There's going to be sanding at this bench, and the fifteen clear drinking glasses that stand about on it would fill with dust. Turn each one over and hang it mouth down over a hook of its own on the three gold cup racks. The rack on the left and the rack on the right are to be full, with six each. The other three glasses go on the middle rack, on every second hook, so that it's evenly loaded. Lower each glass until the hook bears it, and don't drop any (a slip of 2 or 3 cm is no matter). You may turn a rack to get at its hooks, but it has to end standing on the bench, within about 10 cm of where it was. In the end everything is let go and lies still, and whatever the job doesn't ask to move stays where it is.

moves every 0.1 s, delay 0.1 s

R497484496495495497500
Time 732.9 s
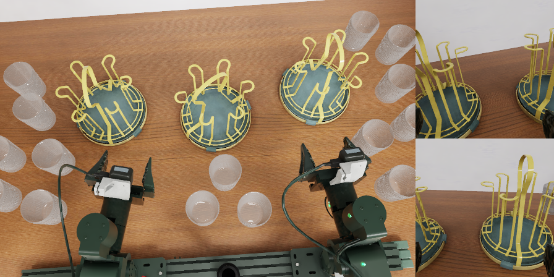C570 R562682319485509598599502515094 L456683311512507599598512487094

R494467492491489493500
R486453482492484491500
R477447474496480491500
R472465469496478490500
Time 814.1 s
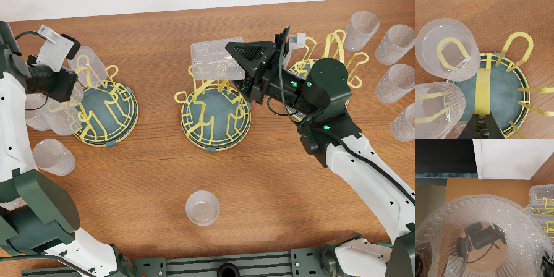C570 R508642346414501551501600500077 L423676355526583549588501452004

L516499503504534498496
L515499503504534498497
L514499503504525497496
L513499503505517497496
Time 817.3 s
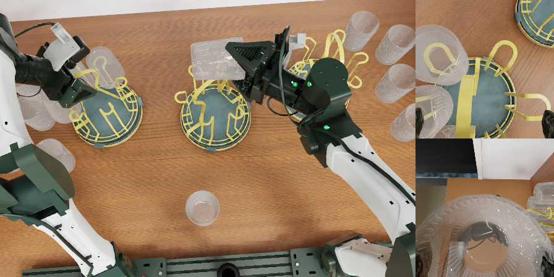C570 R508642346414501551501600500077 L430671352547582533565492425093

L533465490494490481500
L537470491493490478500
L539471492493490476500
L540471491493491475500
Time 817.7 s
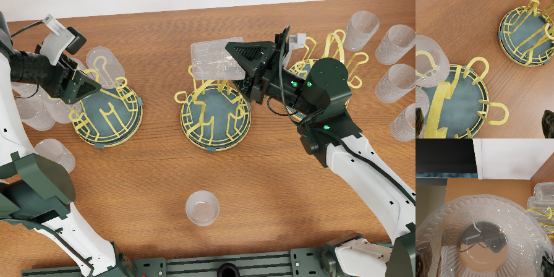C570 R508642346414501551501600500077 L436664349555577532571477433093

L541474489492491474500
L540477488491491473500
L539478488490491473500
L538477490491491473500
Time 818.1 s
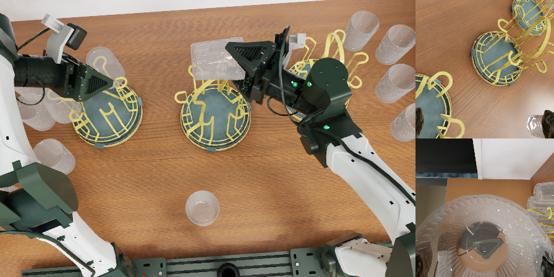C570 R508642346414501551501600500077 L446658345569564533570453446093

L537477491491491473500
L537477490490491472500
L537478490489491472500
L537478489488491472500
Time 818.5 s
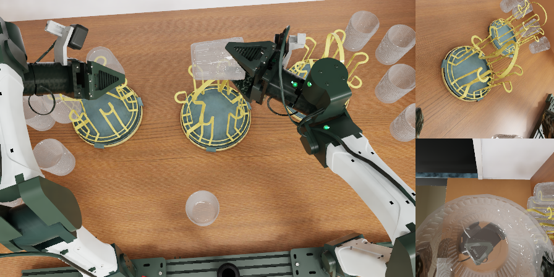C570 R508642346414501551501600500077 L454655343577552537564437456093

L538478488487491471500
L537477486486491471500
L538478484483492470500
L538480482480493469500
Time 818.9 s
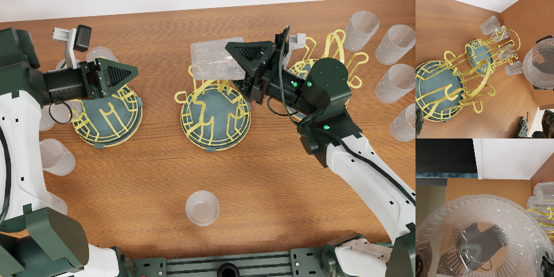C570 R508642346414501551501600500077 L462649343582535546553424463093

L539484482476494468500
L539488482472494467500
L540492484469494467500
L539497488467494468500
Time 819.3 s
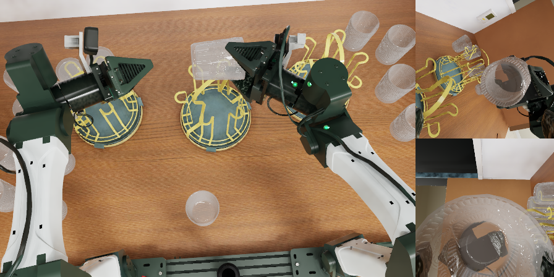C570 R508642346414501551501600500077 L474641340585514551535413466093

L540502498467492469500
L537506507469491472500
L525508511473491479500
L518510516480492486500
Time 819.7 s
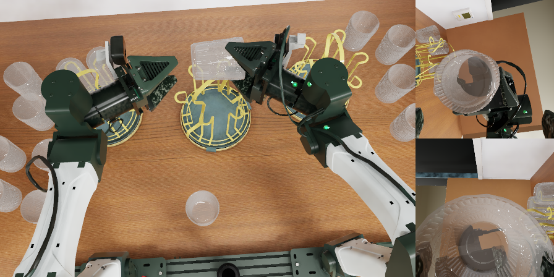C570 R508642346414501551501600500077 L489639337585500553507401489093

L516509517488493492500
L518513517492496496500
L516516518493497498500
L514514516495497499500
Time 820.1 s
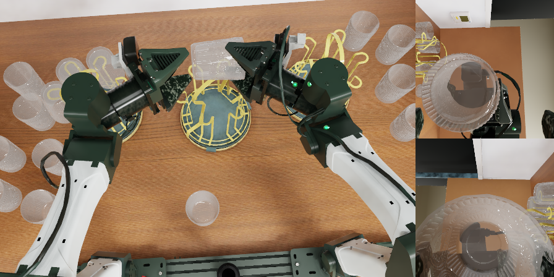C570 R508642346414501551501600500077 L493640341583499556501400497093

L512509514497498499500
L512506512
L511505511
L512504511
